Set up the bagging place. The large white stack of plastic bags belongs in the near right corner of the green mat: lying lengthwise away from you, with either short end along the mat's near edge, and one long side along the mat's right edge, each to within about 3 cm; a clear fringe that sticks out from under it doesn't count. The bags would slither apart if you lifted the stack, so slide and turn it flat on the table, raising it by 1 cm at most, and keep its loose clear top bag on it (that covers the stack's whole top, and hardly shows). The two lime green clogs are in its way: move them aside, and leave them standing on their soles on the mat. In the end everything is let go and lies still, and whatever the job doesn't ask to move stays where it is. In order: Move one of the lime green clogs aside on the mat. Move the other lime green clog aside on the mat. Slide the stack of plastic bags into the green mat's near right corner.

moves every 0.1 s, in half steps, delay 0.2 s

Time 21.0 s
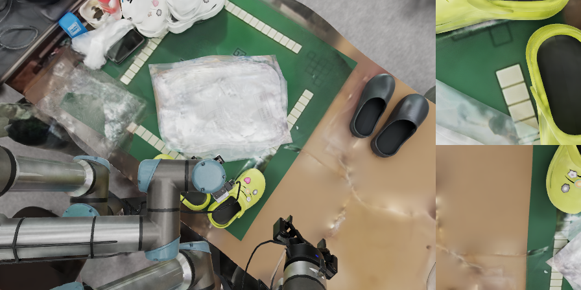C581 R553682228529588538419501559088 L485740265486598511421496439088

L502546449508470511500
L501538457509474508500
L499530466508480507500
L499522476505486504500
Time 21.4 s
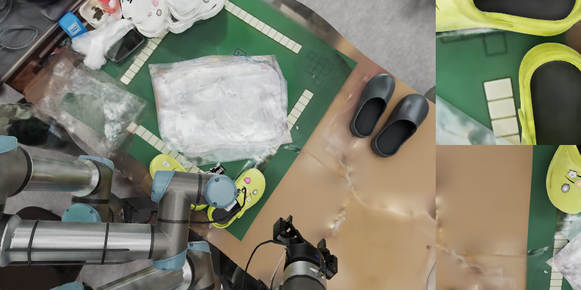C581 R553682228529588538419501559088 L486747258479597512431494428088

L498514484502490503500
L498508491
L499506496
L500504497
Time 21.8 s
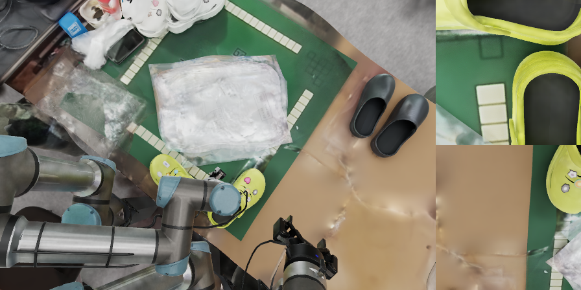C581 R553682228529588538419501559088 L486749255477596512436495423088

hold
hold
hold
hold
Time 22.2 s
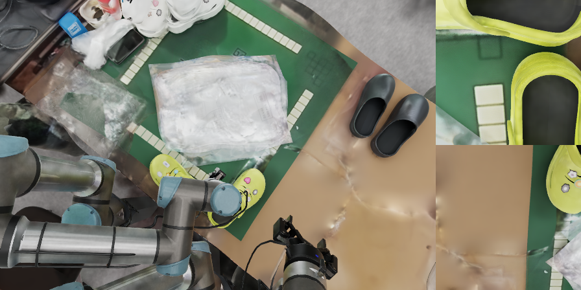C581 R553682228529588538419501559088 L486750255476596512438494422088

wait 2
L498510501500502500460
L494522502500502500460
L491534504500502500460
L488542504
L488546507500500500463
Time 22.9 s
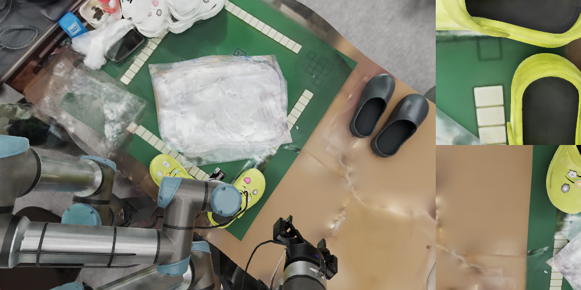C581 R553682228529588538419501559088 L486751254476596512437494422083

L488548507500500500478
L488548507500500500492
L488546507500500500492
L488546507
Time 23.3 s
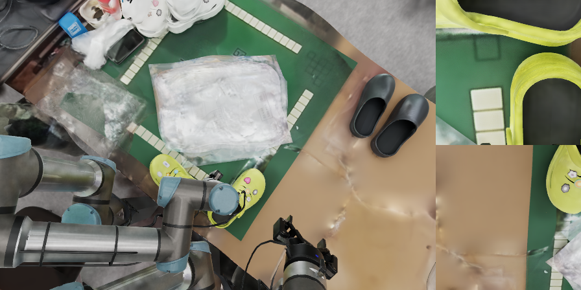C581 R553682228529588538419501559088 L485756255476596512437494422046

L488548507
L488548507
L486550508
L486550508
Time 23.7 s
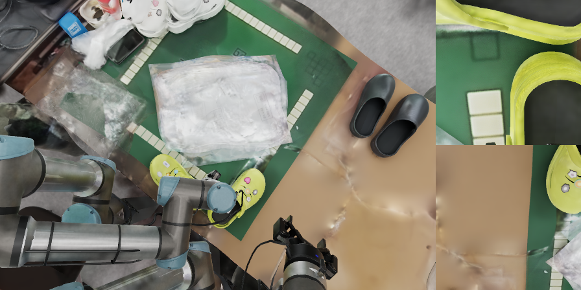C581 R553682228529588538419501559088 L484762255476596512437494422040

L486550508
L486550508
L488546507
L489536506501498502460
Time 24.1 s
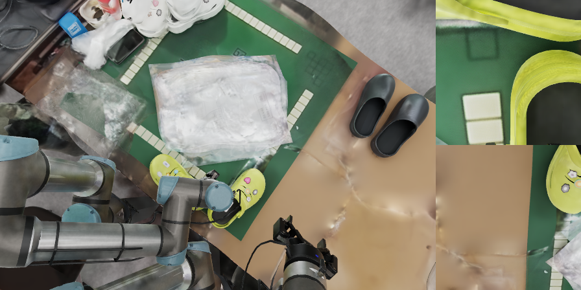C581 R553682228529588538419501559088 L482767256476596512437494422040

L492524503501498502460
L494514502501498502460
L497506502
L497504502500500500470
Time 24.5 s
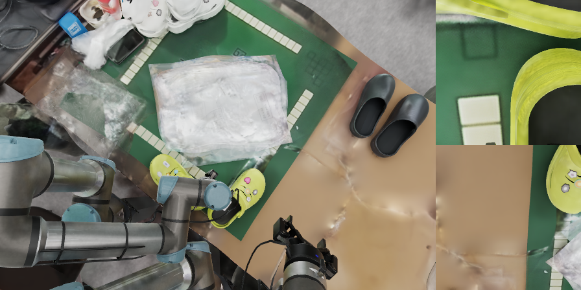C581 R553682228529588538419501559088 L481772256476596512437494422035

L497502502500500500485
L498502501500500500492
L498500501500500500492
L498500501500500500493
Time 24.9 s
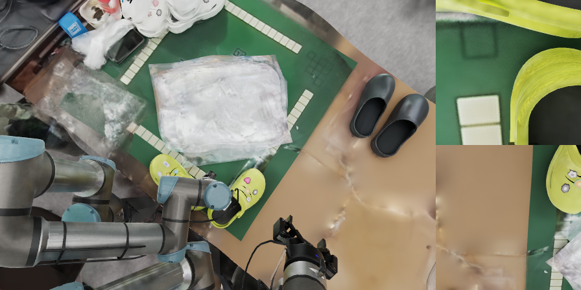C581 R553682228529588538419501559088 L481773257476596512438494422008

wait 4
L502456499
L502414499
L502374499
L503346500
L502332499
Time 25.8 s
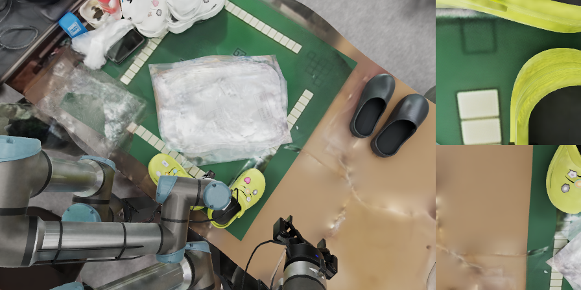C581 R553682228529588538419501559088 L480771257476596512438494422007

L502326499
L500322500
L500320500
L500362500
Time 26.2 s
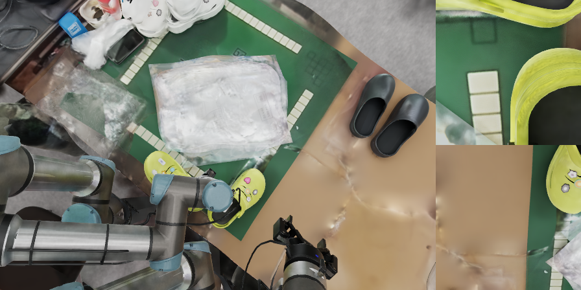C581 R553682228529588538419501559088 L481750257476596512438494422007

L500406500
L500446500
L500472500
L502486499
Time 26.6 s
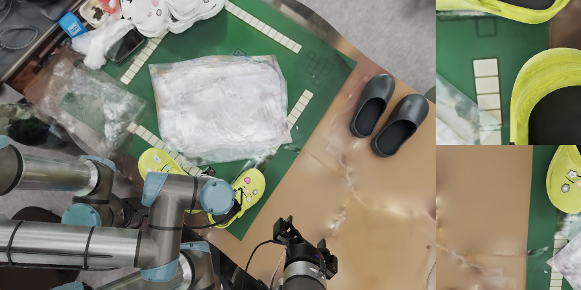C581 R553682228529588538419501559088 L481733257476596512438494422007

L502492499
L502496499
hold
hold
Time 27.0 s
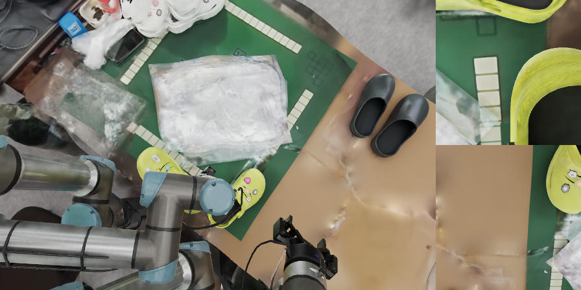C581 R553682228529588538419501559088 L481730257476596512438494422007

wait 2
L502502499
L506500501500502500493
L511498504497506500493
L522496509497510500493
L531494515494514499493
L540490520492520499493
L549490523490524497493
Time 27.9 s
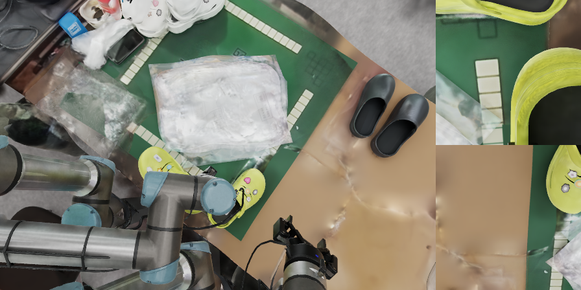C581 R553682228529588538419501559088 L482730257476596512436494423007

L559488529488528497493
L566486536488532497493
L574486542485536496493
L581486549485538496493
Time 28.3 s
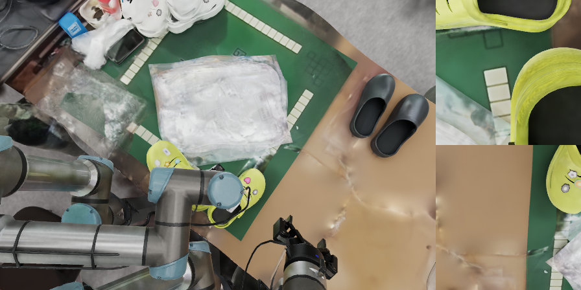C581 R553682228529588538419501559088 L487729259478597511430492429007

L587486557484542495493
L593488565485546494493
L598490575485550494493
L601492582486552491493
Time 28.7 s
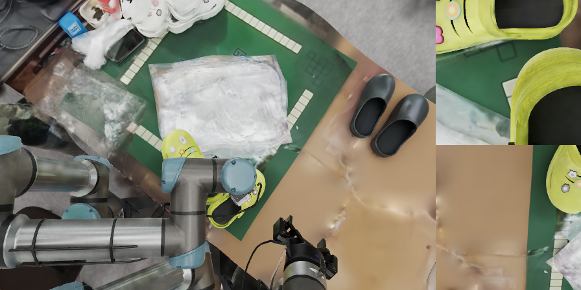C581 R553682228529588538419501559088 L497727265481598507419489442007

L604494593486554491493
L605496601487556490493
L605498611489560488493
L605502621489562488493
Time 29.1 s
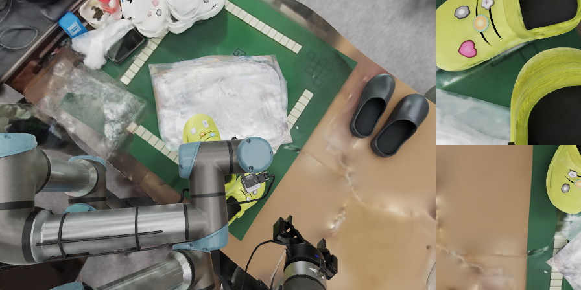C581 R553682228529588538419501559088 L509726274486599505408489462007

L602504631490564487493
L599508641492564486493
L595512651494566485493
L588516659496566485493
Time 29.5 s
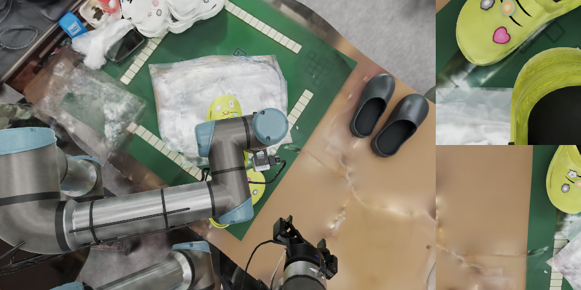C581 R553682228529588538419501559088 L522726288492600503401492487007

L582520668498566487493
L574524674499566486493
L568528679502568486493
L559532683504568485493
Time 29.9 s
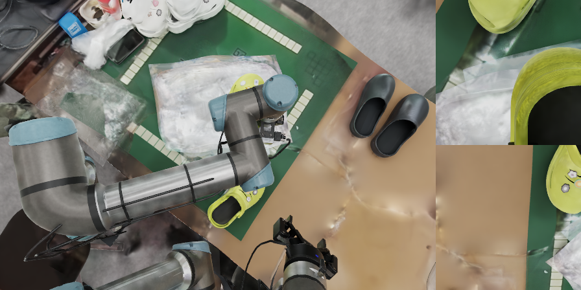C581 R553682228529588538419501559088 L533727306499600502401498514007

L551534686506566485493
L541538689508566487493
L531540689510564487493
L522542688510564487493
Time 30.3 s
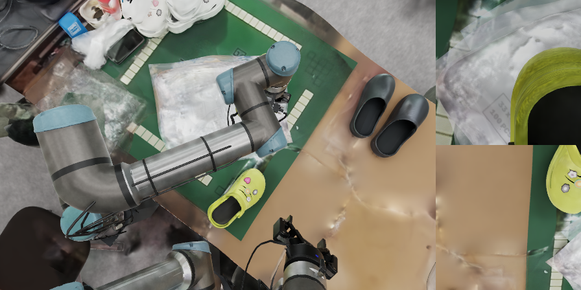C581 R553682228529588538419501559088 L541731327505600502409504541007

L514544686512562489493
L506544682513560490493
L498546678514558489493
L490546672516554491493
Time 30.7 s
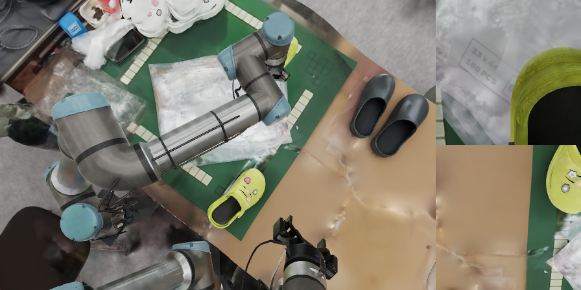C581 R553682228529588538419501559088 L544735346511599504421506561007

L483546665517552492493
L477544657515548494493
L474544646516546495493
L472542637515542496493
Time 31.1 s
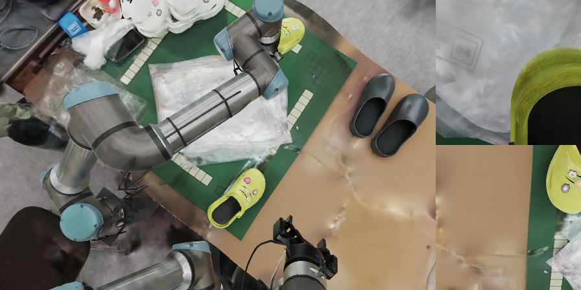C581 R553682228529588538419501559088 L544741370517598507440505580007

L471540626515540496493
L470536614513536498493
L469532600512532496493
L472528586510526497493
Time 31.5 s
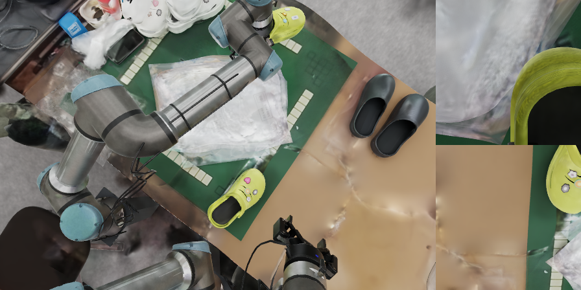C581 R553682228529588538419501559088 L541746386520597510456500590007

L475524571509522498493
L480520557507518500493
L484516542504512499493
L490510527504508499493
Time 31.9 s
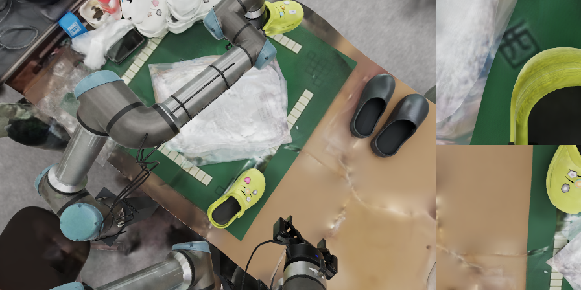C581 R553682228529588538419501559088 L538749396523597512466497594007

L493506518
L494504509
L496504505
L495504504
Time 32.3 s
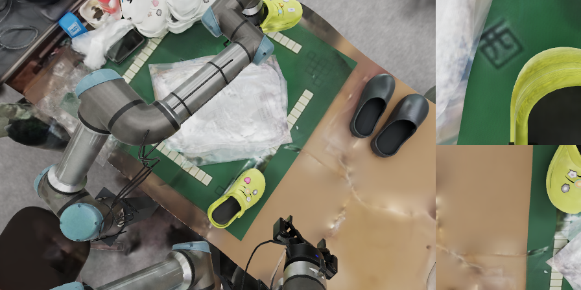C581 R553682228529588538419501559088 L537750400524596513471495595007

L497504502
L497504502
hold
hold
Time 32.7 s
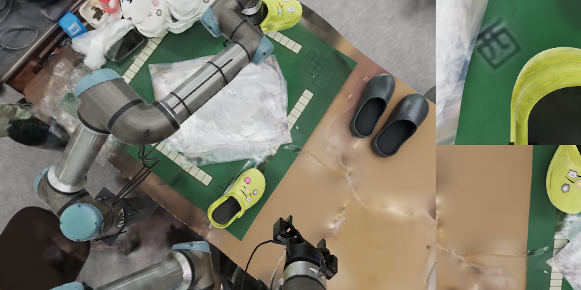C581 R553682228529588538419501559088 L536750401524596513471494596007

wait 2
L502512499
L502522499
L502534499
L502542499
L502546499
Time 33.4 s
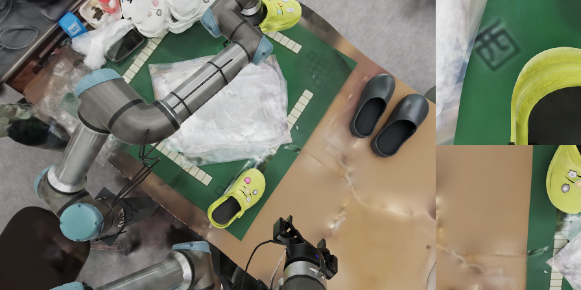C581 R553682228529588538419501559088 L536752401524596513471494596008

L502548499
L502548499
L502542499
L502542499
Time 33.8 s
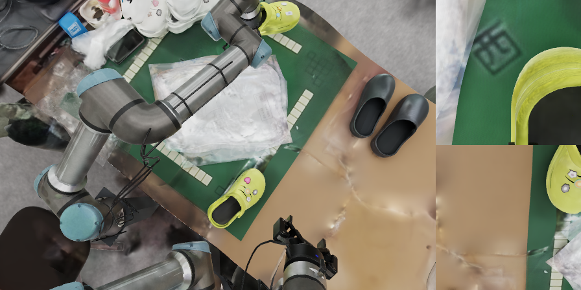C581 R553682228529588538419501559088 L536757401524596513471494596007

L502542499
L502544499
L502546499
L502548499
